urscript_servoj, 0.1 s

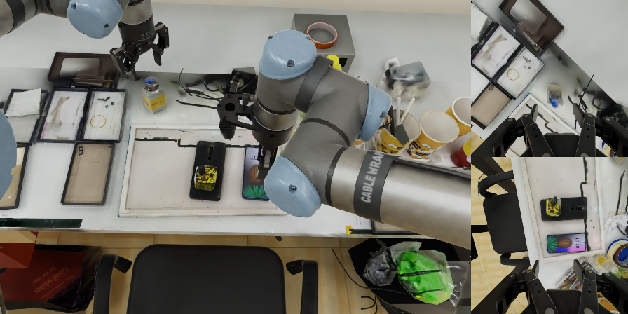R joints -33 -94 -112 -64 90 -24, 374 -117 158, 0 0 -100, 99 -15 0, 68. L joints -104 -121 -78 -71 90 -56, 635 157 144, 0 0 -100, 67 -74 0, 70. Camera -15 -19 856, 50 -5 -87, -2 -100 4
servoj([-0.5764, -1.6486, -1.9553, -1.1151, 1.5726, -0.4258]) # right
rq_move(57) # right
servoj([-1.8142, -2.1069, -1.3696, -1.2387, 1.5719, -0.9854]) # left
rq_move(51) # left

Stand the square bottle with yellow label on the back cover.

servoj([-0.6273, -1.5364, -2.0336, -1.1493, 1.5720, -0.4762]) # right
rq_move(58) # right
servoj([-1.8225, -2.1306, -1.3824, -1.2027, 1.5715, -0.9929]) # left
